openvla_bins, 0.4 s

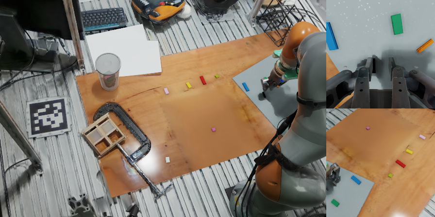R 503 -98 1578, -11 43 89, 97 -15 19, 30. Camera 1345, 10 -45 -89

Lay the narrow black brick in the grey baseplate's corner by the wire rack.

126 133 126 127 128 128 87
